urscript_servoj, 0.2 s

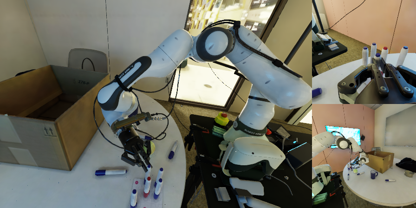R joints -6 59 17 -86 37 86 33, 452 262 108, -71 66 -24, 68 73 -1, 17. Camera 445 532 553, 4 -85 -53, -98 -13 14
servoj([-0.1075, 1.0376, 0.2881, -1.5072, 0.6437, 1.5012, 0.5714])
rq_move(207)

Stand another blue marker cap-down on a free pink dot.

servoj([-0.1097, 1.0236, 0.2898, -1.5355, 0.6520, 1.5201, 0.5610])
rq_move(255)
